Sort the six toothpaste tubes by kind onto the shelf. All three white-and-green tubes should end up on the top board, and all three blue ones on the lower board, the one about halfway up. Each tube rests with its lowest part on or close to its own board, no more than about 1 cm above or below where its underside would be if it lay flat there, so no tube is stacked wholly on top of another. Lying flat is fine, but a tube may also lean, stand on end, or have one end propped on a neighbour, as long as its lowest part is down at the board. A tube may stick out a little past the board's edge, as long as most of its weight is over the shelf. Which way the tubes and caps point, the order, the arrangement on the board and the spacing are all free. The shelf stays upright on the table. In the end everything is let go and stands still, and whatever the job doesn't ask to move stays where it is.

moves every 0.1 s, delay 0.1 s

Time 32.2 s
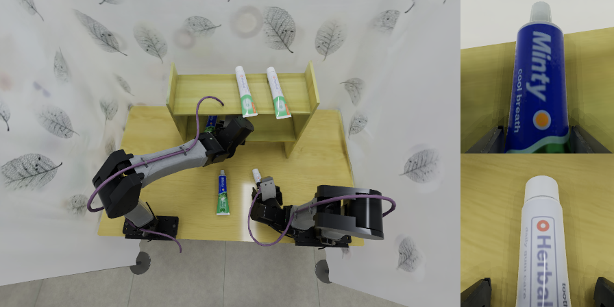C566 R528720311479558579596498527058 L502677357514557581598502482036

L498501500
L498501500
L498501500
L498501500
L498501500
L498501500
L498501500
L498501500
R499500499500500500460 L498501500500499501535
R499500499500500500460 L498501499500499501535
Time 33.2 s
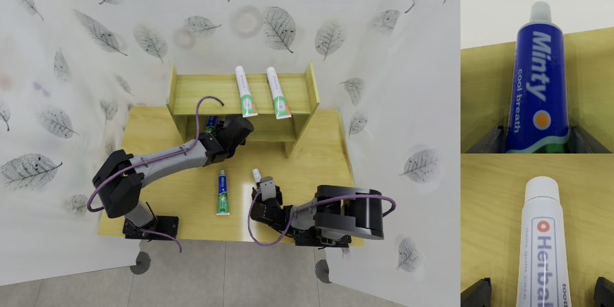C566 R528720311479558579596498527037 L502677358514557581598502482054

R499500500500500500460 L498501499500499501530
R499500500500500500467 L498501499
R499500500500500500467 L498502499
R499500499500500500467 L499502499
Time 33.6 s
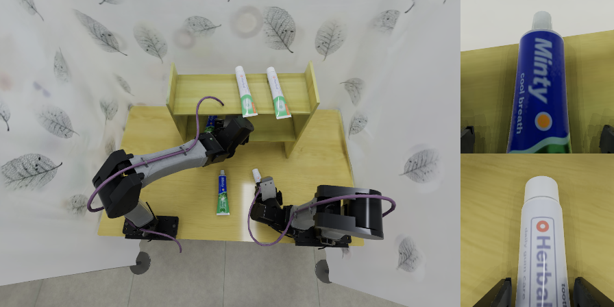C566 R528720311479558579596498527034 L502676358514557581598502482070

L499502498
R511496498499500493490 L490502479498497501500
R522492496498501486490 L480502460497494501500
R522473497499502486490 L473497437497495500500
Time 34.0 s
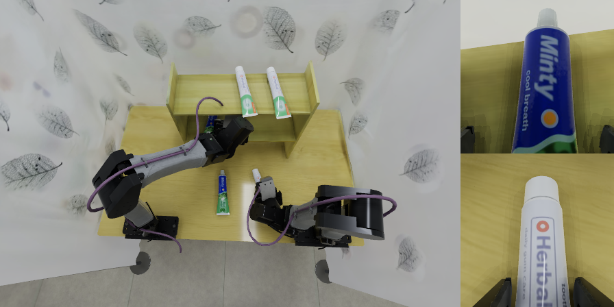C566 R529719311482559578596494527034 L500678354510558581599503485070

R515456498501502489490 L473487424498497498500
R506440499503503494490 L472485429499499497500
R503433498504503495490 L471489438498500498500
R501428498503503494490 L464502453497500499500
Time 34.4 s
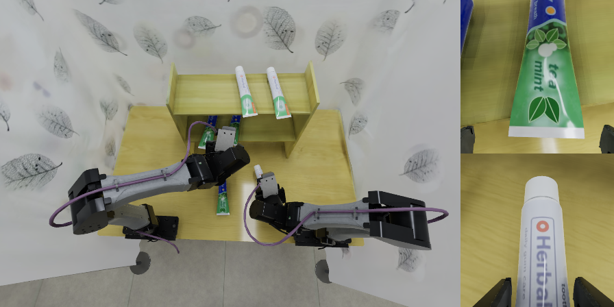C566 R527701310482559579596493527034 L495673331516558580598499481070

R499424498502503494490 L458511462496500499500
R493421500501503494490 L450525470496498498500
R489419501501504495490 L447533475496497496500
R486423503500505494490 L455540477496494497500
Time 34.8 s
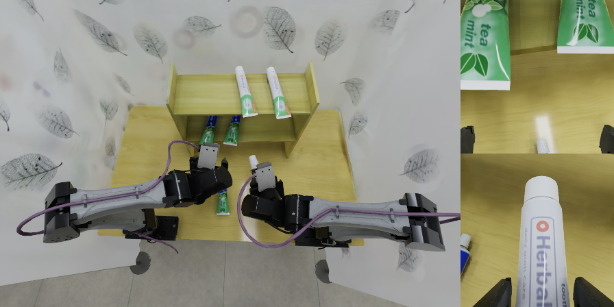C566 R520674310482559579597495526034 L480679320517560578598496482070

R485428504499505493490 L464542479495492497500
R486432505499505493490 L481537478495490498500
R488434505499504493490 L487534476495488499500
R492438506500504494490 L502528470495486501500
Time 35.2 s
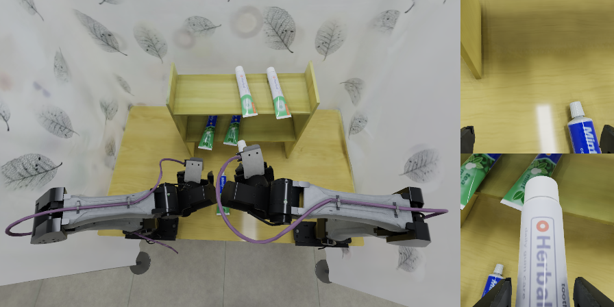C566 R509650312485560578597495522034 L472691313513564576599494488070

R494442507500504495490 L511526466495485503500
R499451507500503496490 L523518466495485503500
R501457509500504497490 L529512468496485502500
R502465509501504500490 L529510472496489502500
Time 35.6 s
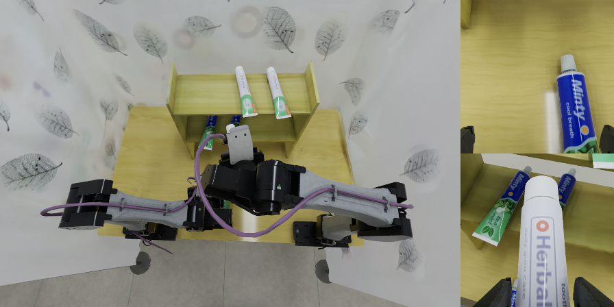C566 R502630314486560579598496520034 L484700301502568573600498499070

R498470509501503502490 L528511474496493504500
R501483506 L512507483497496505500
R503491504 L500503490498497505500
R506498502 L490500496499498505500
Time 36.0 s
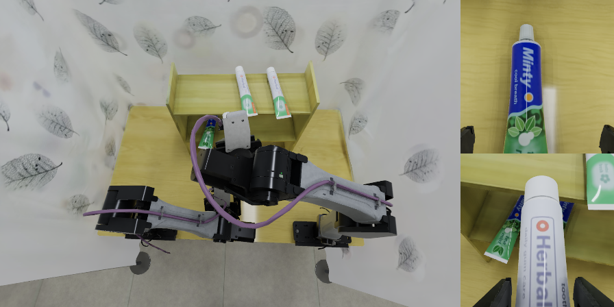C566 R501624316486560579598498518034 L492703297500570572600497503070

R504498501 L489500497499499506500
R503497501 L491500497499499506500
R503497502 L491500497499500506500
R502497502 L493500497499500505500
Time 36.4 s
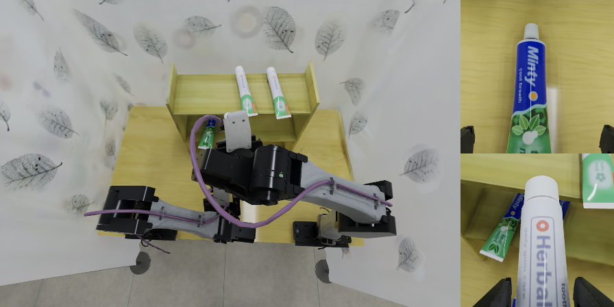C566 R502625316487560579598497518034 L490703296498570572600498504070

R502497501 L495500498499500504500
R501497500 L497500499
R501497500
R501497500
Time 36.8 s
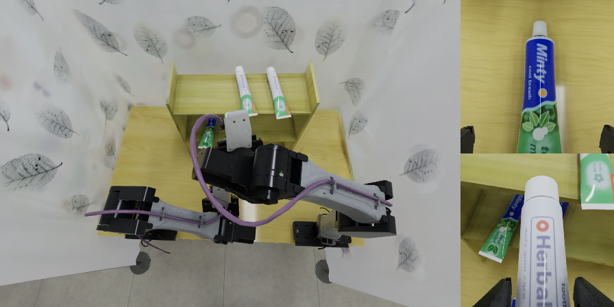C566 R502625316487560579598497518034 L489703296496570571600502504070

R501498500
R501498500
R501498500
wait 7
R489498519500497501490 L509508506504502496493
R477498538500494501490 L517516512508503492493
R470500562500494501490 L515526519511503493500
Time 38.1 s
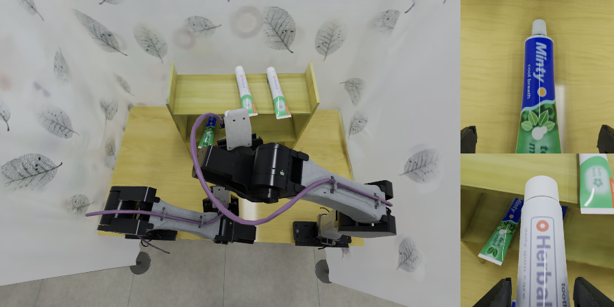C566 R502623321488558580598497517034 L491705296498570572600499503064

R462507575499494501490 L509531524514503495500
R460517576498493500490 L504529526513501497500
R462521573498492500490 L501525525512500498500
R468520562498492501490 L501518520510500499500
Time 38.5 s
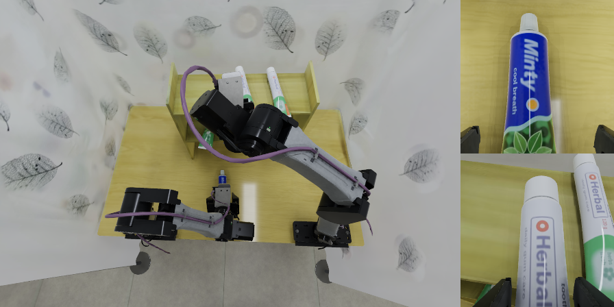C566 R497625346491558581599496514034 L491716302499563578600500502064

R472515554499493503490 L498514517509500500500
R477516538499494503490 L496509513507500501500
R482521527498496503490 L493506511505500502500
R484519514497496502490 L494502508504500502500
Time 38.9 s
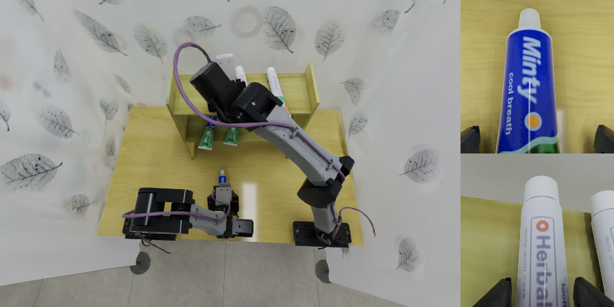C566 R495628361492557581599496513034 L491720304498559581600500502064

R483517508497495502490 L495500507504500501500
R483515505497495502490 L495499506504500501500
R484514505497495502490 L495499506504500501500
R485515505497496502490 L495499506503500502500
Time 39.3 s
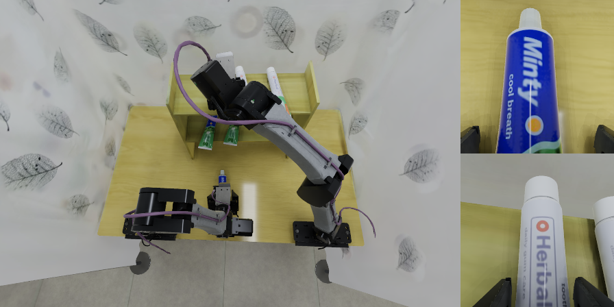C566 R494628362490557581599497514034 L490721305498559581600500502064

R485515504497496502490 L494499506503500502500
R487515504497497501490 L495499505503500501500
R491512503497497500490 L497499503
R495506502
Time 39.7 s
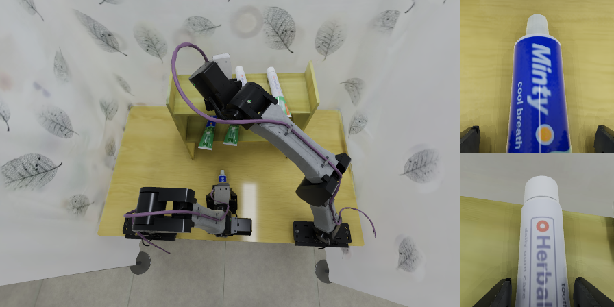C566 R491632363488559579599498517034 L489721306497557582600502502064

hold
R501498499
R501498499
R501498499
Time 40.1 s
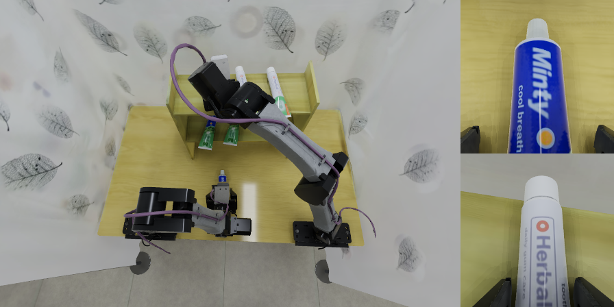C566 R491633363487560579598498518034 L489720306498556583600501502064

R501498499
R501498499
R501498499
R501498499
hold
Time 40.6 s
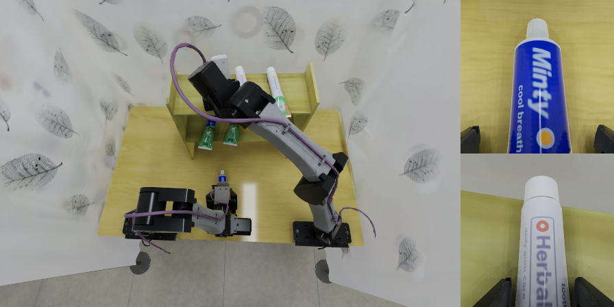C566 R491632363487560579598498518034 L489720306498556583600501502064

hold
hold
hold
hold
R501499500501501500526 L500500500500500500460
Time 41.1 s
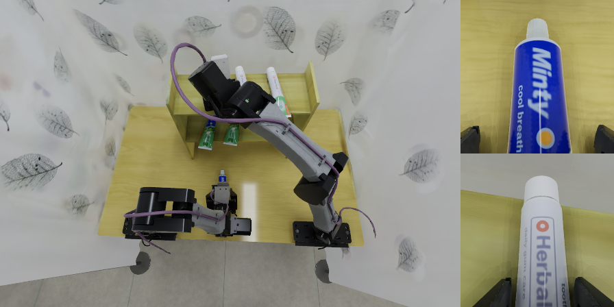C566 R491632363487560579598498518034 L489720306498556583600501502064

R501500501501501500526 L500500500500500500460
R501500501501501500524 L500500500500500500460
L500500500499500501465
L500500499499500501465
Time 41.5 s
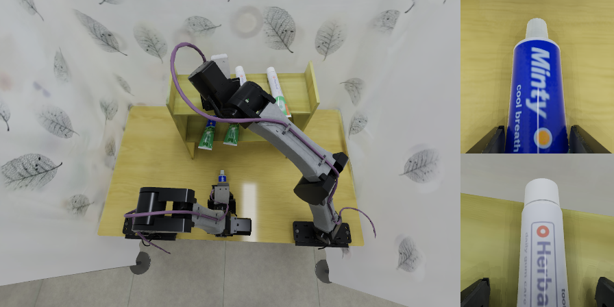C566 R491632363487559580598498518059 L489720306498556583600501502036

R502502499 L500500499499500501466
R502503499
R505492491499497499500 L497484500500501504490
R509480482499494499500 L495468501500503508490
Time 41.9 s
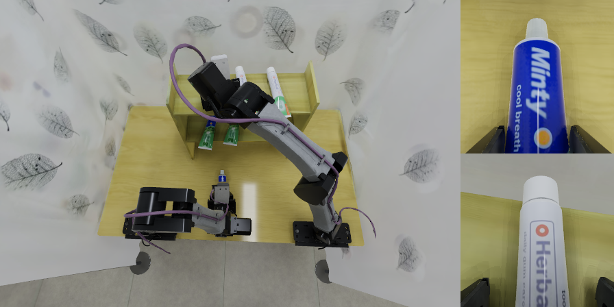C566 R491633363488560579598497518059 L488720306496556583600504502036

R520469473499488501500 L505455505501505508490
R530460466500483503500 L517446508502507504490
R549463455498478503500 L530440511503509503490
R559468451497475503500 L534435513504511504490
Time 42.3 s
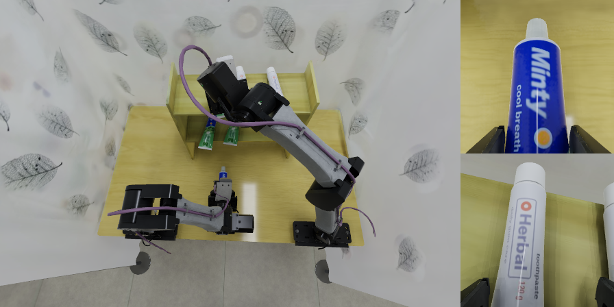C566 R500626355480561576596496528059 L493708308498557582600507497036

R565482450497474502500 L539431515505512502490
R562492450498473502500 L541427516506511500490
R558502448499473502500 L537431515506510499490
R554505447501474502500 L534435514506509498490
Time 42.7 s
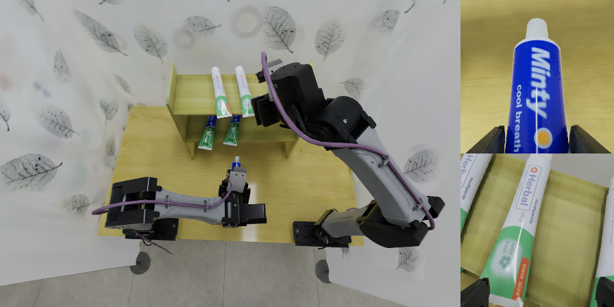C566 R528622341467563571590498543059 L506690312506556583599508487036

R546505450502477503500 L527443512506506495490
R539505453503480504500 L523447511505503492490
R532506463503488504500 L515459508504501492490
R528509472501495503500 L509469505504500492490
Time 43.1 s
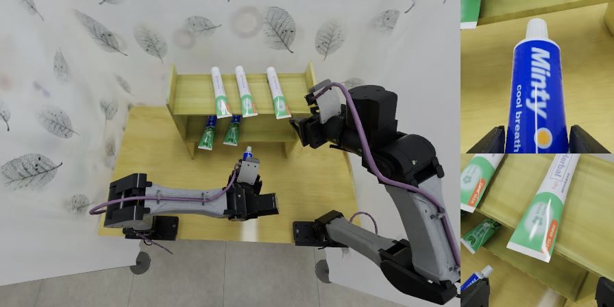C566 R549622328460558571587498550059 L513678315511554583598507483036

R512507482500495502500 L505478503503500494490
R499504489499493502500 L503481502503500494490
R491504493498492502500 L504480502503500493490
R490505495497493502500 L505480502503500492490
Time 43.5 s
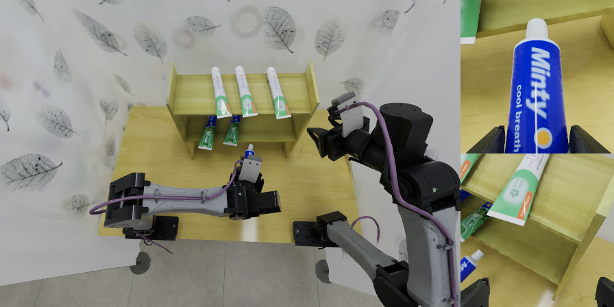C566 R554622324460555573587497549059 L513677315511554583598508482035

R491504496497494502500 L505482502503499493490
R492503496497494502500 L505485502503499494490
R493503497497495501500 L504491502502499496490
R495502498498497501500 L502496501502500497490
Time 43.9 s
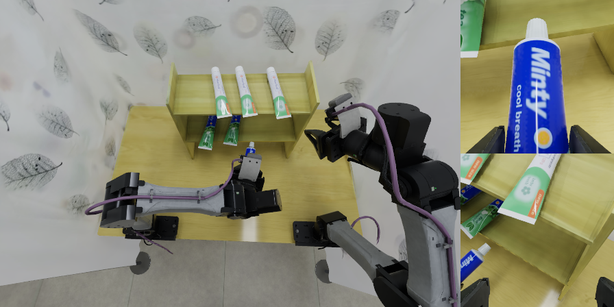C566 R552623323456556570585499553059 L514673315513552585598504482035

R498500499
R500498499
R501498499 L499503500
R501498499 L498505499
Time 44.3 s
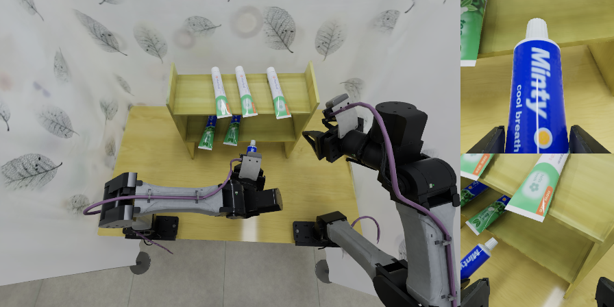C566 R552624323455557569584500554059 L514672316515550585598501483035

R501498500 L498505499
R501498500 L498505499
R501498500 L499503499
R501498500 L499502500
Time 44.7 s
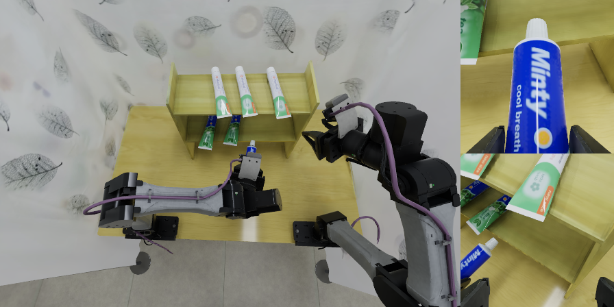C566 R552624323455557569584500555059 L514673316514550585598502482035

R501498500
hold
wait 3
L514498518500502498490
L528497537501504497490
